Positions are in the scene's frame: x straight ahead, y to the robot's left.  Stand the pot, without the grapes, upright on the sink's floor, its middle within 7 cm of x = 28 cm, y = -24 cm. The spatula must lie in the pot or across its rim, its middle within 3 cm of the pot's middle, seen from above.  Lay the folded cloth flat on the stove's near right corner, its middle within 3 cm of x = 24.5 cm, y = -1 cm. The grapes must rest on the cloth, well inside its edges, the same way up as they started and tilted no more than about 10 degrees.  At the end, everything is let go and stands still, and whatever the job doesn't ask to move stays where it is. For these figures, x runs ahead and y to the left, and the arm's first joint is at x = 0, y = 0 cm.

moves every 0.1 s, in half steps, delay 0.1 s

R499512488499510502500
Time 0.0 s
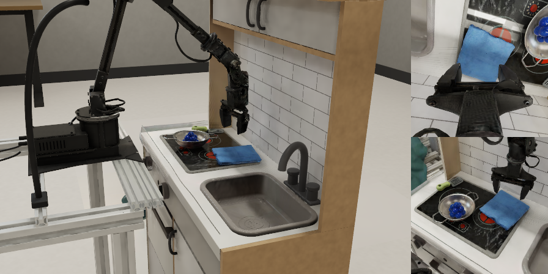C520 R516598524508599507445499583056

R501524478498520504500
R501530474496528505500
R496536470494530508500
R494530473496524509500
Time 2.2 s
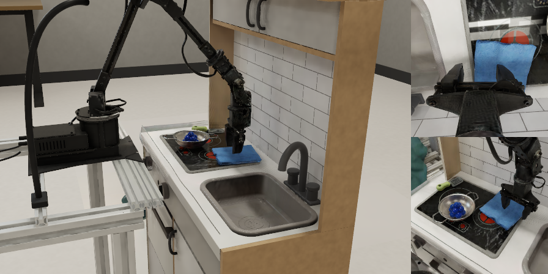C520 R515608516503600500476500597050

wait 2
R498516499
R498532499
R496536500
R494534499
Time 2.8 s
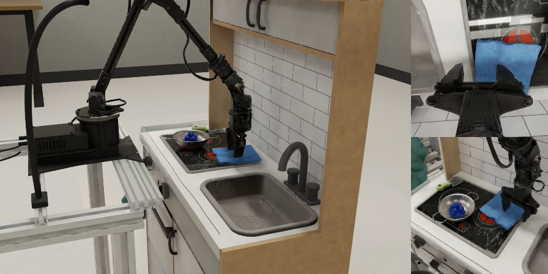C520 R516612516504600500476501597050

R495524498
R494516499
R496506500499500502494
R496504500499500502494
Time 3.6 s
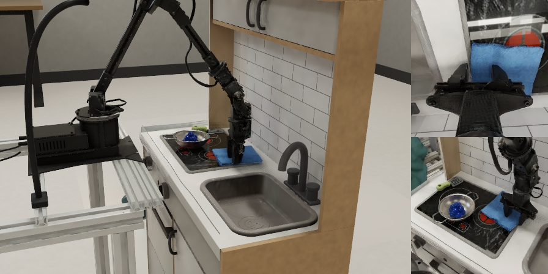C520 R516616516504600500477501597032

R497502501500500500488
R497502501500500500488
R497502501500498500488
R497502503500498500490
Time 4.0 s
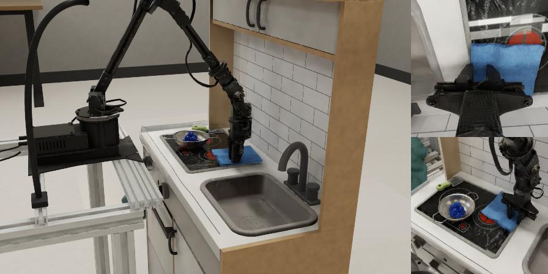C520 R516616516504600500478501597015

R497502503499500502492
R499500502500500500493
R497502503500498500495
R499500502500498500495
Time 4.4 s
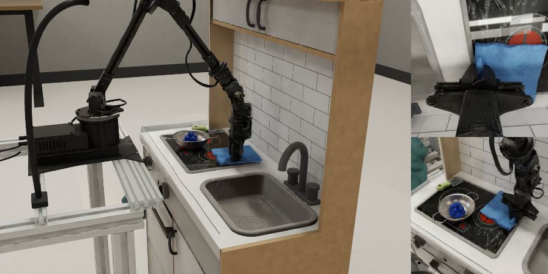C520 R516616515504600500478501598009

R499500502499500502495
R500480500500500500504
R498460499
R500466500
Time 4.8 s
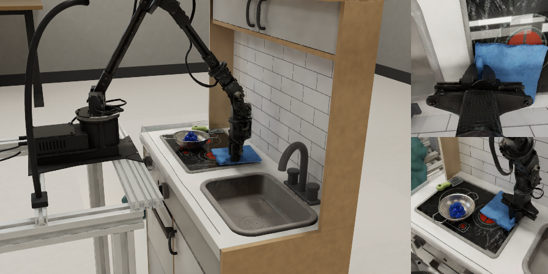C520 R514615515501600500478501598009

R506478501
R508486501
R506488501
R506488501
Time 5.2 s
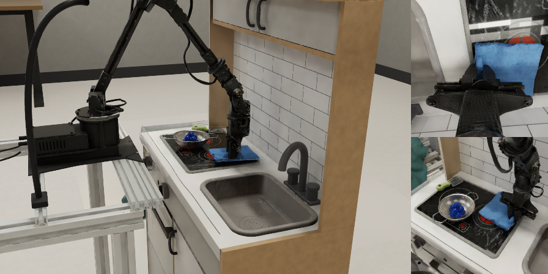C520 R515614515501600500478501598009

R508486501
R506490501
R504494502
R504496500
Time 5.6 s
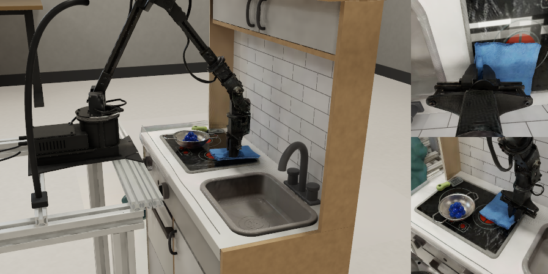C520 R515613515502600500478501598009

hold
hold
hold
hold
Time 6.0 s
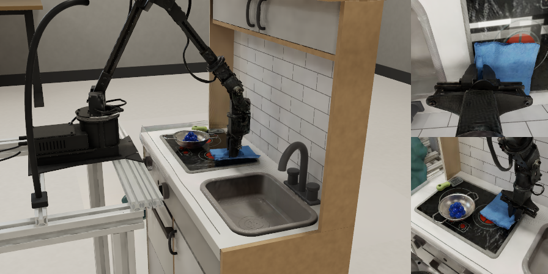C520 R515612515502600500478501597009

hold
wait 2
R476500485500494500500
R449500473500488500500
R437500470500486500500
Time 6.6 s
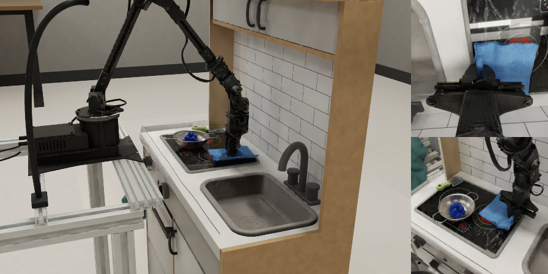C520 R510612514502600500472501596009

R445500471500492500500
R458500477500496500500
R465500480500496500500
R482500486
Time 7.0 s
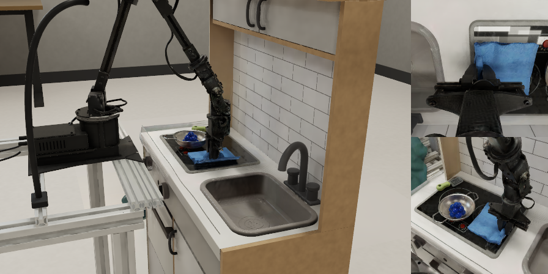C520 R501612511501600499466501594009

R486504487
R485510489501500498500
R482510487
R485508489501500498500
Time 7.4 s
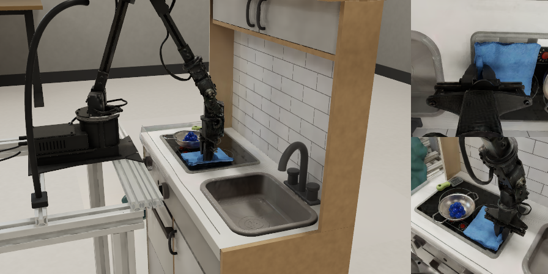C520 R498613509501600499464501593009

R492506490
R492510490
R495512491
R493514490
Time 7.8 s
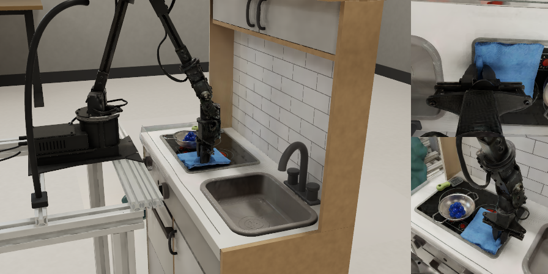C520 R497614509503600500463501593009

R494512493501502503517
R496508494501502503517
R494508493501504503512
R494506493
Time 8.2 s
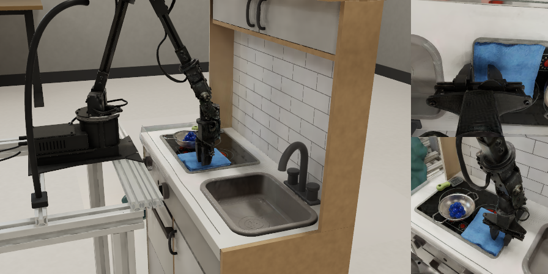C520 R497614509504600500462502593025

R496506494
R496506494
R497504497
R496504498
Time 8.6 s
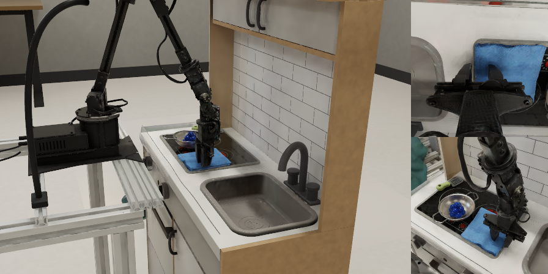C520 R497615508503600500464501593025

hold
hold
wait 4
R499468513
R496436524
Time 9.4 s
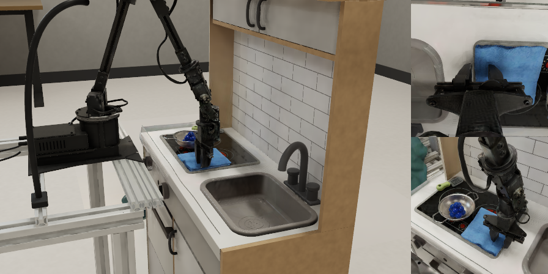C520 R496614508501600500464500593025

R498420554499500497511
R503418580499498493511
R496446597501490494514
R492470595501490494509
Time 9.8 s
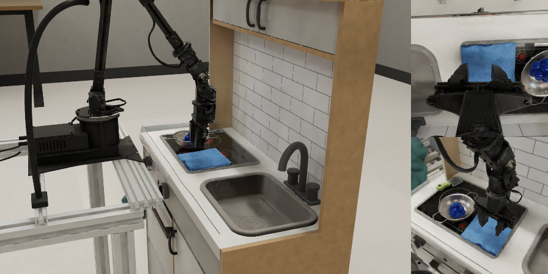C520 R493602517499600500470500595039

R489480589500492496505
R488492585499490497509
R487500578499490497509
R488506567501492498505
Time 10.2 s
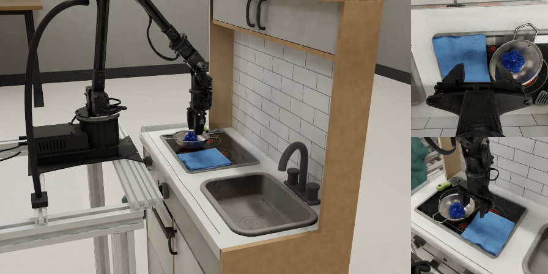C520 R492601531501600500471500596051

R488506556501492498500
R493506545501492498500
R493504541501494498505
R494502537499496497505
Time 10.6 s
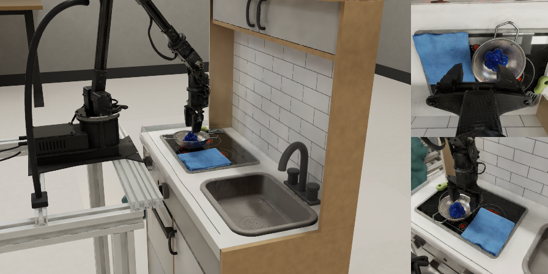C520 R490603537500600500469500595053

R496502533
R496502533501494498500
R495502531501494498500
R495502531501494498500
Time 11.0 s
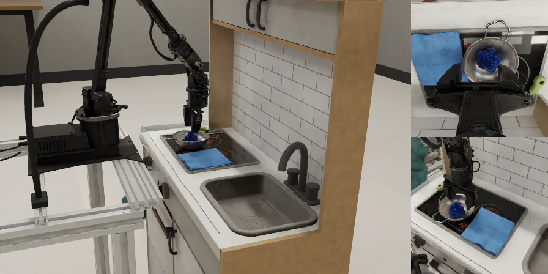C520 R489603540500600499470501595056

R495500531501494498500
R496498524
R496498518
R497496516
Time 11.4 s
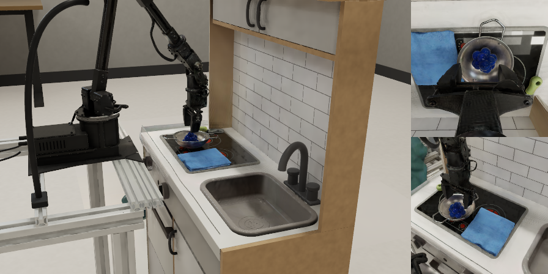C520 R489604542500600499469501595056

R497496516
R497496516
R499496517
R500498511
R499500506
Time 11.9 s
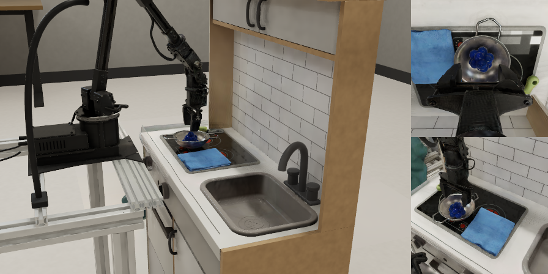C520 R489604543501600500468500595056

hold
hold
hold
hold
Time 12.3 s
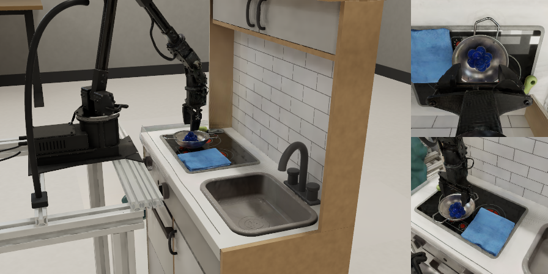C520 R489604544501600500468500595056

R497516497
R495532496
R492542494
R490546493
R492540494499500502495
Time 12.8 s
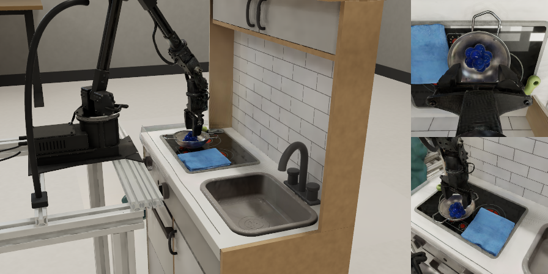C520 R490608545504600502468499595056

R490536493498500504495
R492526494
R492520494
R493510497499500502494
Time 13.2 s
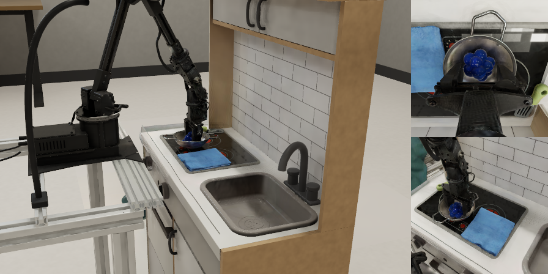C520 R490614545503600501468500595051

R493504497499500502494
R493502497499500502488
R495502498500500500488
R495502496499500502488
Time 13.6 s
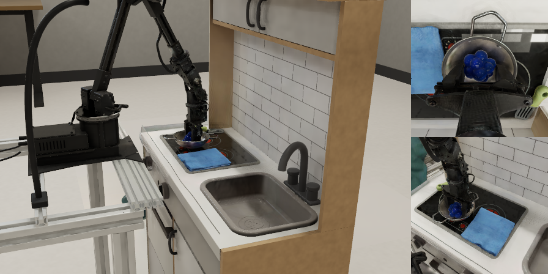C520 R490615545503600501467500594047

R494502495499500502494
R495502496499500502494
R497472497499500502494
R499442497500502500504
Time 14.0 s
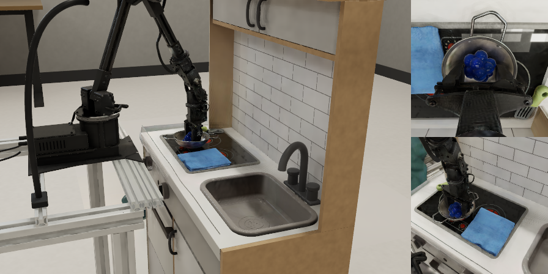C520 R489615544502600500467500594047

R502434501
R512434508
R511460505
R512478503
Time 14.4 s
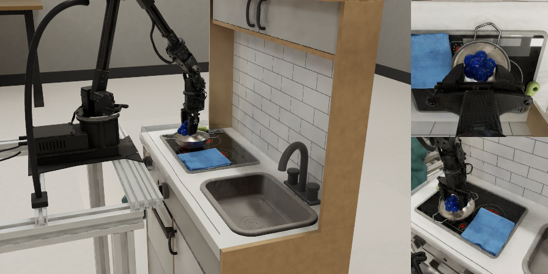C520 R487605544500600499467501594047

R508490501
R508492501
R508492501
R508492501
R506494501
R506494501
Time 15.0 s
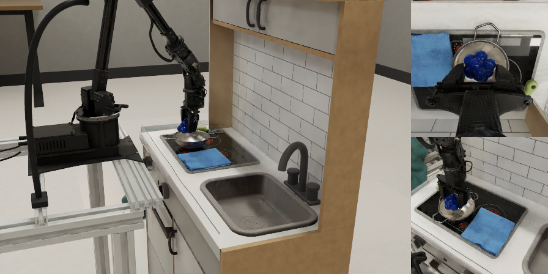C520 R488605544500600500467501594047

R504496500
hold
hold
hold
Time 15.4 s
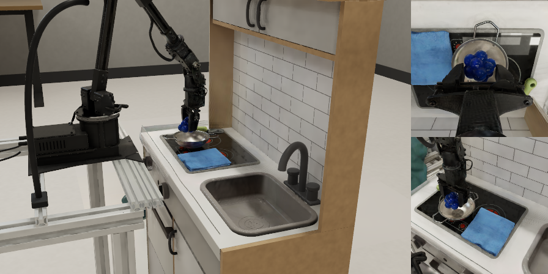C520 R488604544501600500467500594047

R509494471500502500500
R516490444500506500500
R520488437500508500500
R524500427499512502500
R522512422498510504500
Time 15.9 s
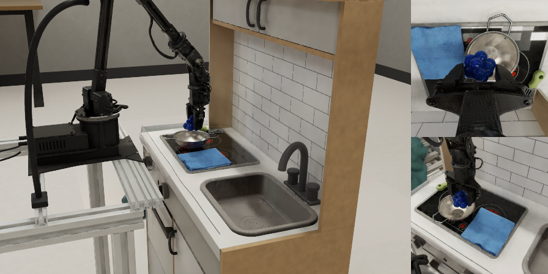C520 R493601537503600501469500595047

R523514420499512502500
R514512445499510502500
R506526457499510502500
R504536462499506502500
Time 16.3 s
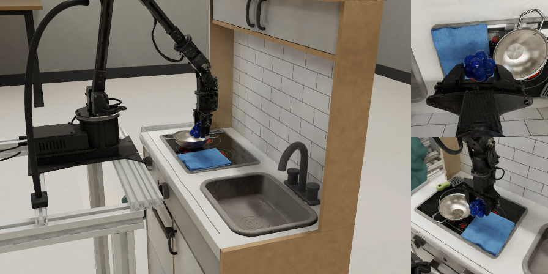C520 R497602527504600501474500597047

R502540461498506504500
R498536466498506505500
R495524476498504505500
R494524484
